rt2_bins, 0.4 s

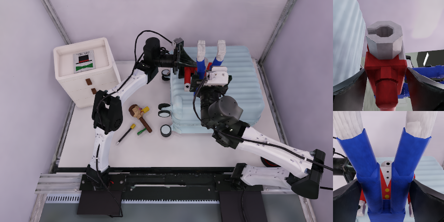R 275 -138 439, 98 -4 19, -4 -100 0, 67. L 392 -109 337, -9 -100 0, -9 1 100, 56. Camera -198 -24 971, 52 4 -85, 1 -100 -4

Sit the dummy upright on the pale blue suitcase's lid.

0 128 128 128 129 128 128 176 128 128 128 128 129 128 210
